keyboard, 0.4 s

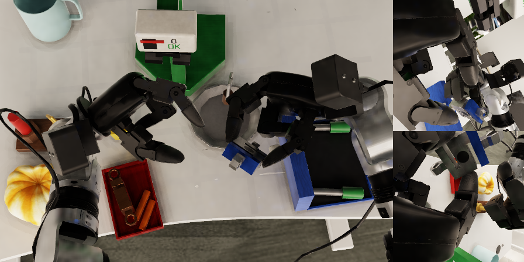R 67 591 194, -57 25 -78, -80 3 60, 42, tips 2 56 133, -1 109 128, -44 44 62. L -12 565 199, 87 24 -43, -48 57 -67, 39, tips 15 -57 131, 14 -102 134, -33 -36 59. Camera 777, 0 94 35, 100 0 0

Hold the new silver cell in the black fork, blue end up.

R> a7 f2 s9 j1 x42 L> z5
